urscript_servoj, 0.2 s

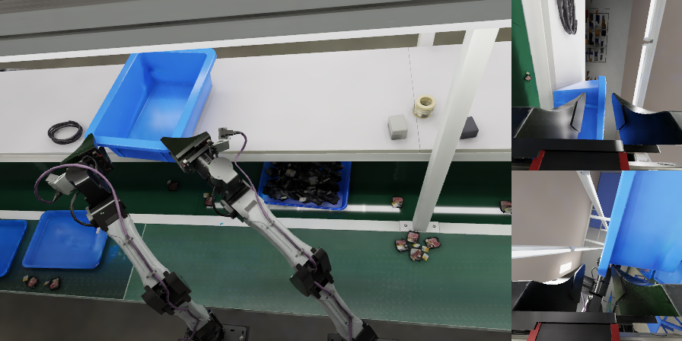R joints 52 125 145 0 4 87, 359 272 550, 63 70 33, 24 22 -94, 55. L joints 44 92 117 -27 8 -91, 374 508 534, 81 59 -3, 1 3 100, 54. Camera -248 -185 1340, 54 22 -81, 12 -98 -18
servoj([0.9111, 2.1847, 2.5253, -0.0017, 0.0671, 1.5125]) # right
rq_move(94) # right
servoj([0.7728, 1.6067, 2.0476, -0.4669, 0.1455, -1.5881]) # left
rq_move(97) # left

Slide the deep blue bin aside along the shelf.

servoj([0.9157, 2.1305, 2.3960, 0.0369, 0.1047, 1.5298]) # right
rq_move(92) # right
servoj([0.7792, 1.5800, 2.0203, -0.4574, 0.1673, -1.5757]) # left
rq_move(93) # left
